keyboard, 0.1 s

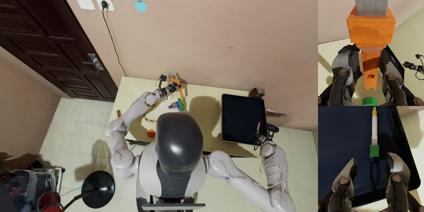R 760 1117 178, 31 74 59, 89 -1 -45, 44. L 143 998 531, 90 0 43, 30 -73 -62, 27. Camera 1227, -1 94 34, 100 1 0

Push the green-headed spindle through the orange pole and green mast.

R> s1 L> x27
